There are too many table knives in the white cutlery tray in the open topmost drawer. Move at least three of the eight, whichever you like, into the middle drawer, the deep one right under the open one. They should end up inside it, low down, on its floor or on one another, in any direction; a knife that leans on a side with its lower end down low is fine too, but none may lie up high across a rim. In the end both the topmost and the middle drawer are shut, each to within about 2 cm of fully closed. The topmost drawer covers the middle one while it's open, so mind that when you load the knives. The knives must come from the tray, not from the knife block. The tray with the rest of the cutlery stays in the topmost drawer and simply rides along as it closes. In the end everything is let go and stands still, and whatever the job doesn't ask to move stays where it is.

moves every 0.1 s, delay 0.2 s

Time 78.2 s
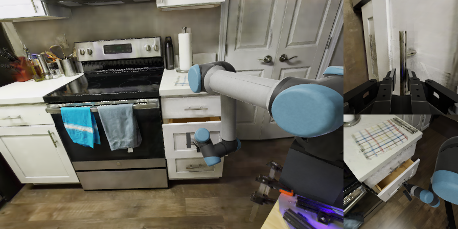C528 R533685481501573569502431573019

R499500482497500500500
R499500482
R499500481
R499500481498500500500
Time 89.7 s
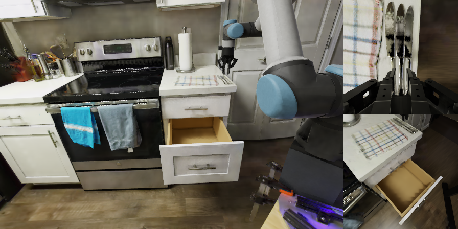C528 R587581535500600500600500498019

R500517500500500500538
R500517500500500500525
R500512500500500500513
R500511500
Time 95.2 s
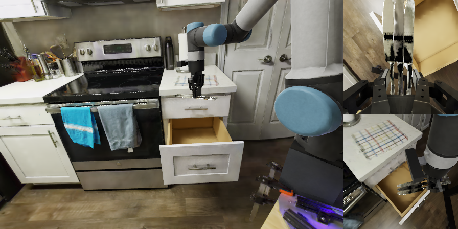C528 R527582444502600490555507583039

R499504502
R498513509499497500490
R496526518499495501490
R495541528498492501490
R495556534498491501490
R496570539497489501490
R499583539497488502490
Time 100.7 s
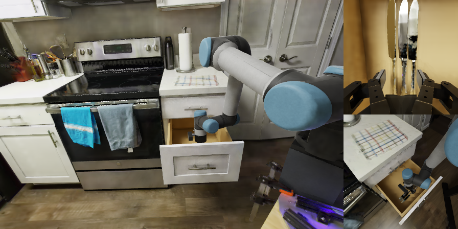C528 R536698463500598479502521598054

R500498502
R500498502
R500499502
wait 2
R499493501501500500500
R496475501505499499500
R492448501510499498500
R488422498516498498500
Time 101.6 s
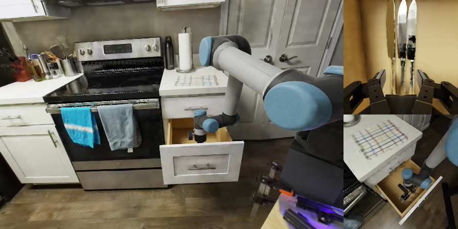C528 R536696464500598480502520598054

R488402492519498498500
R489390482522498498500
R493385473523500499500
R497387465524500501500
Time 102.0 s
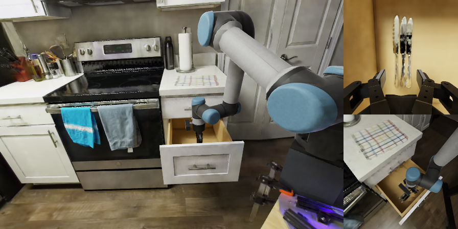C528 R532663461503600502500498600054

R503396460522501502500
R506412460519501502500
R508433465515501502500
R506458477509500502500
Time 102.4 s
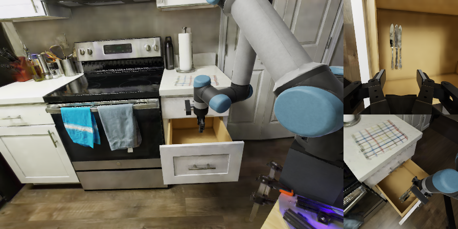C528 R533625448502595530501470595054

R503481489504500501500
R500496497
hold
hold
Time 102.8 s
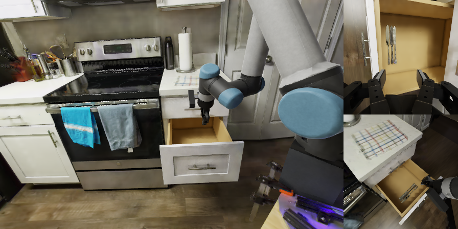C528 R535615442501593537502463593054

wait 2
R498506497
R494520491
R490538482501500500500
R489555471502500500500
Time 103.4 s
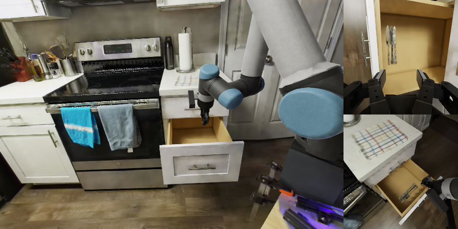C528 R534617441501593537502463593054

R490563463503500499500
R495565457503500499500
R499559456
R504548461502500500500
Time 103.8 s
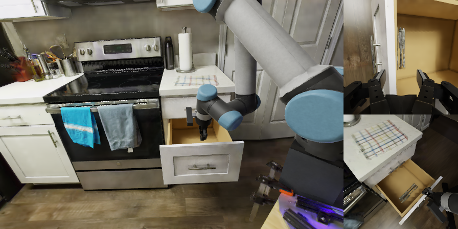C528 R530637429501591540502460591054

R503531473
R502515488
R500504497
hold
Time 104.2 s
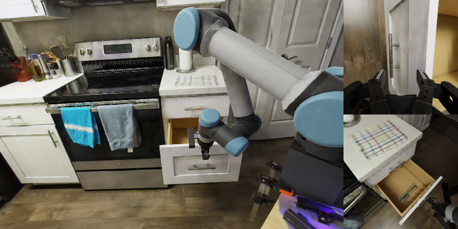C528 R531650419501591542502458591054

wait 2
R501505504501500500500
R501510507
R501514510502500500500
R500514510502500500500
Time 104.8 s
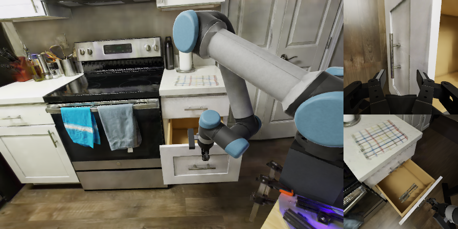C528 R531652420501590543502457590054

R500514510503500500500
R501510507
R501505506
R501501506
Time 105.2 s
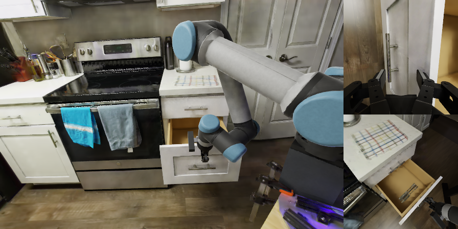C528 R531656422501589545502455589054

R500501508
R500500508501500500500
R500500508
R500500508502500500500
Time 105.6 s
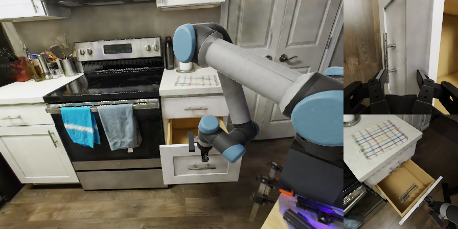C528 R532657425501589546502454589054

R500501510
R500501510
R500501512502500500500
R500501513
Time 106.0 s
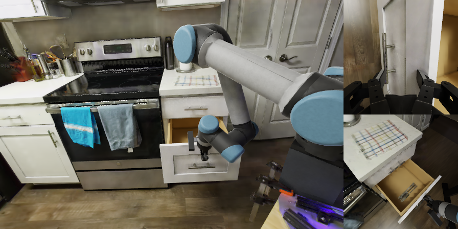C528 R532657427501588547502453588054

R501501516503500500500
R501501517
R501501518503500500500
R501501518
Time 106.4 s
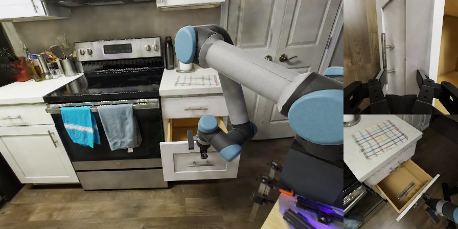C528 R532657432501587549501451587054

R500501518503500500500
R500501518
R500501518503500500500
R501501518
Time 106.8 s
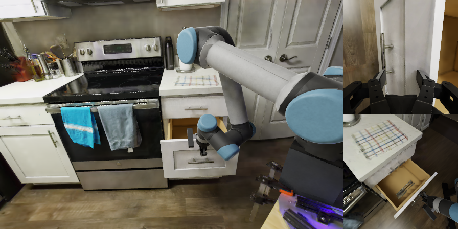C528 R532658438501585552501448585054

R501500513
R501500513502500500500
R500500514
R500501518503500500500
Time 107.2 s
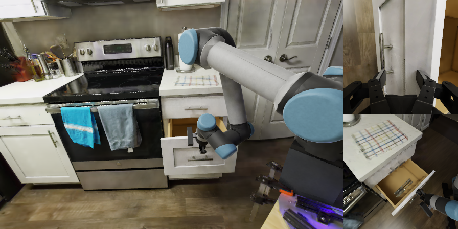C528 R532658443501585553501447585054

R500500519503500500500
R500500519503500500500
R500501518503500500500
R501501518
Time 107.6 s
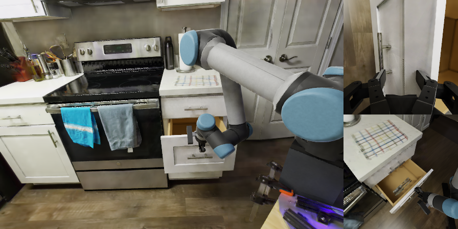C528 R532659448501583556501444583054

R501501518503500500500
R501500512
R500501512
R501501514502500500500
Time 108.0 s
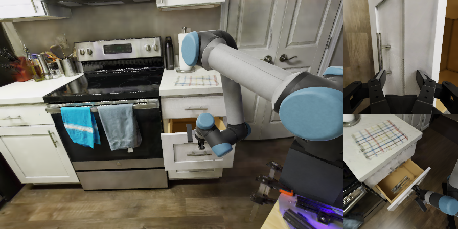C528 R532659454501581558501441581054

R501501518
R501501518503500500500
R501501518
R501501519503500500500
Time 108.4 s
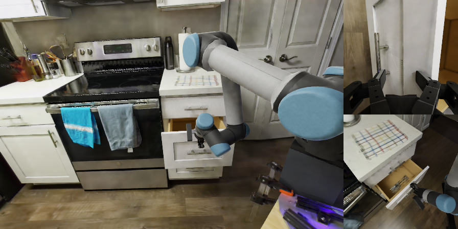C528 R532659459501580560501440580054

R501501518
R501501518503500500500
R500501512
R500501512
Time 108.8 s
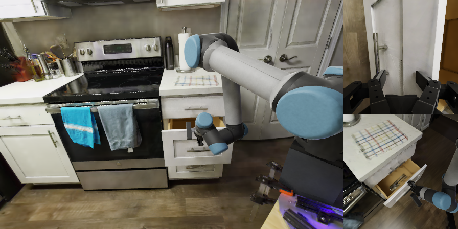C528 R532660466501578563501437578054

R501501513502500500500
R501501518
R501501518503500500500
R501501518
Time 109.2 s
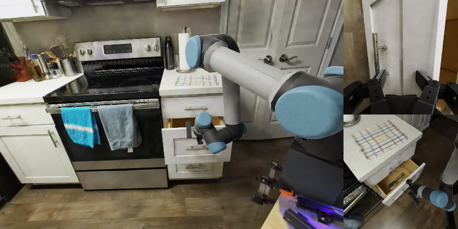C528 R532660470501576565501435576054

R501501518503500500500
R501501518
R501501518503500500500
R501500512
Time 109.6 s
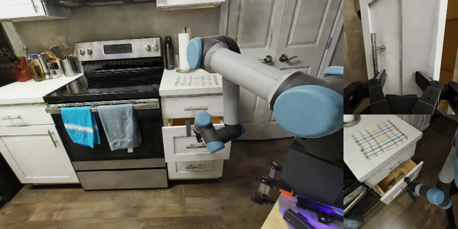C528 R532661476501574567501433574054

R501501513502500500500
R501501514502500500500
R501501518
R501501517503500500500
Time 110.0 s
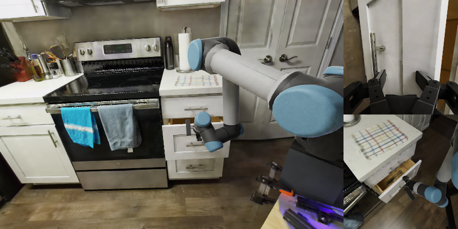C528 R532661480501573568501432573054

R501501518
R501501519503500500500
R501501518502500500500
R501501518503500500500
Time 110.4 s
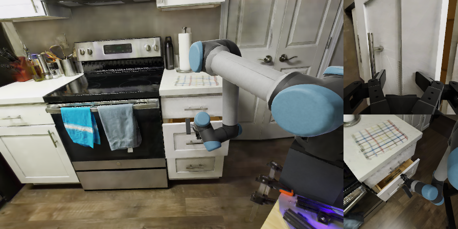C528 R533661487501571571501429571054

R501501512
R501501512502500500500
R501501513
R501502517502500500500
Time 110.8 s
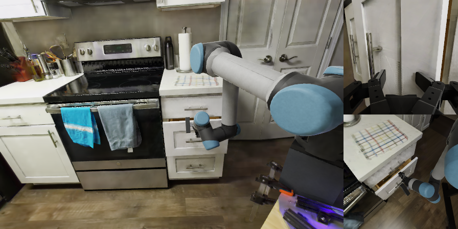C528 R533662492501569573501427569054

R501501518503500500500
R501501518503500500500
R501501518503500500500
R501501518
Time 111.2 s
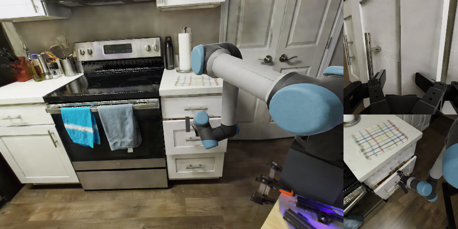C528 R533662497501567574501426567054

R501501517503500500500
R501501512
R501497502
R501492493
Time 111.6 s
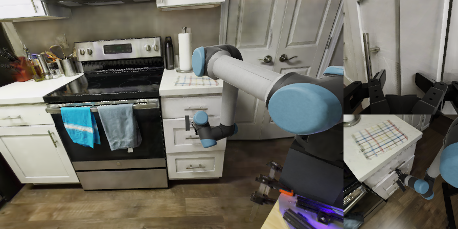C528 R533662503501565576501424565054

R500488489
R500486490
R499485491
R499484491
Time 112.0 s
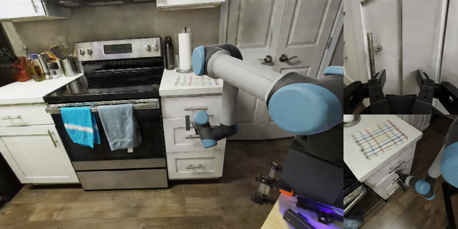C528 R533661500501565576501424565054

R498484491
R499484490
R499489494
R499493498
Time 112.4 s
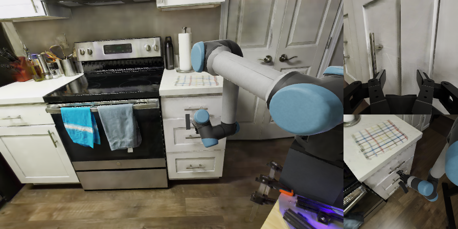C528 R533656496501565576501424565054

R499496502
R499496502
R499497502
R499498501
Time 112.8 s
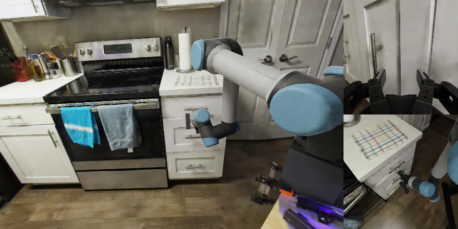C528 R533654495501564577501423564054

hold
hold
hold
hold
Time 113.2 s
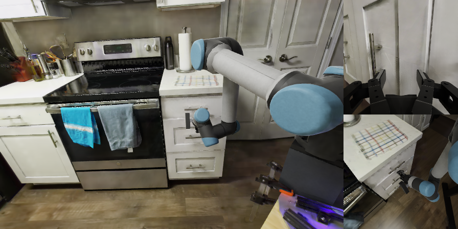C528 R533654495501564577501423564054

hold
hold
hold
hold
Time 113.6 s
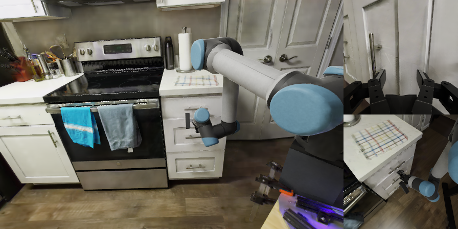C528 R533654495501564577501423564054

hold
hold
hold
hold
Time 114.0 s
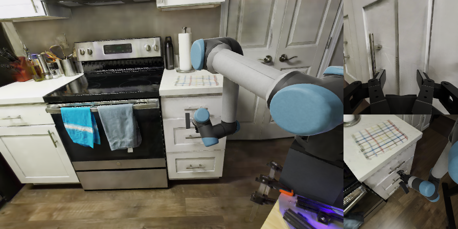C528 R533654495501564577501423564054

hold
hold
hold
hold
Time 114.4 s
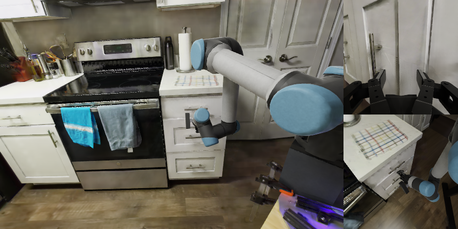C528 R533654495501564577501423564054

done
